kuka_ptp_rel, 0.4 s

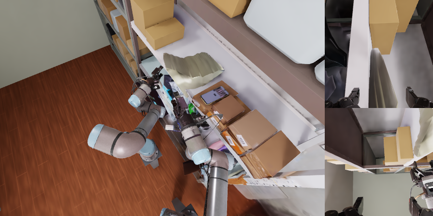R joints 133 -93 101 -191 -54 -83, 222 322 764, 18 98 5, -6 7 -100, 77. L joints 128 -102 138 -216 -104 93, 341 629 571, 92 39 2, 0 -5 100, 78. Camera -21 34 1403, 23 37 -90, 85 -52 0

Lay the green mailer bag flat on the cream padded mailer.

R: GRIP(76.3)
L: PTP_REL {A1 0.67, A2 -1.06, A3 0.82, A4 0.24, A5 -0.67, A6 -0.01}
L: GRIP(79.3)
